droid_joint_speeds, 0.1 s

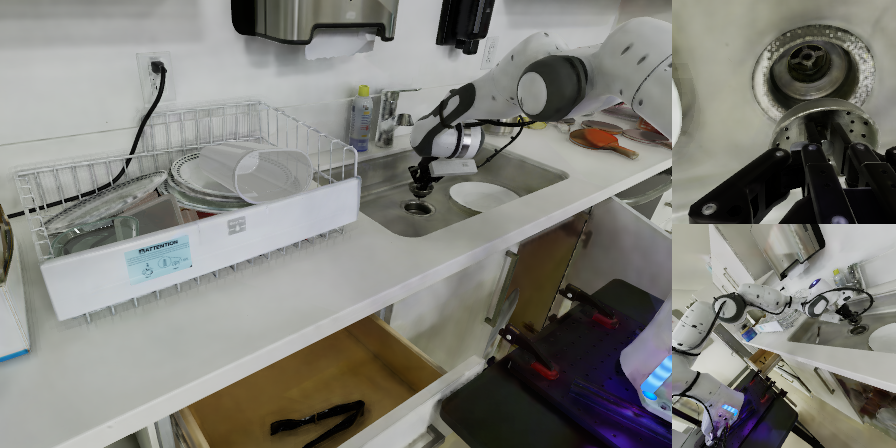R joints -13 71 -11 -66 19 156 -10, 769 -296 -77, 32 -12 -94, 37 93 0, 15. Camera -29 705 499, 66 -55 -50, -61 -79 7

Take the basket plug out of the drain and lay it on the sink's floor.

[0.00, 0.02, 0.00, 0.01, 0.00, 0.02, -0.01, 1.00]
